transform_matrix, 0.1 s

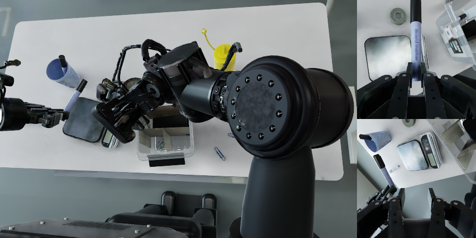R 323 80 258, 0 65 -76, -57 -63 -53, 43. L 326 241 221, 26 -34 -91, -36 -90 23, 15. Camera 161 -193 851, 24 17 -95, 7 -98 -16
right matrix: 0.824 -0.566 -0.004 0.323 -0.428 -0.628 0.650 0.080 -0.370 -0.534 -0.760 0.258; gripper: 0.043
left matrix: 0.898 -0.358 0.258 0.326 -0.263 -0.904 -0.336 0.241 0.353 0.234 -0.906 0.221; gripper: 0.015

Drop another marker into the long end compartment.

right matrix: 0.823 -0.568 -0.004 0.323 -0.429 -0.626 0.651 0.080 -0.372 -0.534 -0.759 0.258
left matrix: 0.884 -0.407 0.230 0.320 -0.313 -0.881 -0.356 0.219 0.348 0.242 -0.906 0.224; gripper: 0.000
